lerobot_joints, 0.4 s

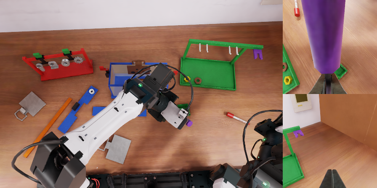R joints -42 21 25 -17 -2 0, 192 -410 255, 75 -62 -22, -64 -77 0, 0. L joints -45 103 81 -46 31 87, 240 -97 160, -11 -61 -79, -71 60 -37, 6. Camera 72 27 797, 35 -1 -94, -4 -100 0
{"right_j1.pos": -41.6, "right_j2.pos": 21.1, "right_j3.pos": 25.3, "right_j4.pos": -16.7, "right_j5.pos": -1.9, "right_j6.pos": -0.1, "right_grip.pos": 0, "left_j1.pos": -44.9, "left_j2.pos": 102.5, "left_j3.pos": 81.0, "left_j4.pos": -45.5, "left_j5.pos": 30.8, "left_j6.pos": 87.0, "left_grip.pos": 6}

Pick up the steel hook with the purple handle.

{"right_j1.pos": -41.1, "right_j2.pos": 21.0, "right_j3.pos": 25.8, "right_j4.pos": -16.3, "right_j5.pos": -0.7, "right_j6.pos": 0.3, "right_grip.pos": 0, "left_j1.pos": -38.2, "left_j2.pos": 90.7, "left_j3.pos": 67.5, "left_j4.pos": -32.6, "left_j5.pos": 45.3, "left_j6.pos": 68.4, "left_grip.pos": 0}
